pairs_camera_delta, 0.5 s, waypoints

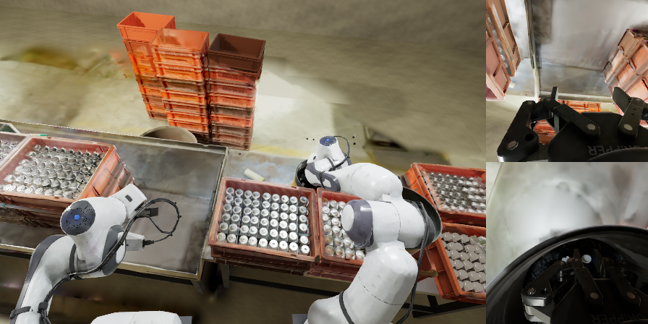R 434 116 1246, 25 59 77, 22 74 -64, 26. L -356 170 829, -4 16 99, -100 -1 -4, 88. Camera 1126, 3 -62 -78

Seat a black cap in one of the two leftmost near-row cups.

R: position x=+1 y=+1 z=-2 rotation rx=-0.7 ry=+0.1 rz=-0.1 grip=-25 | L: grip=+1
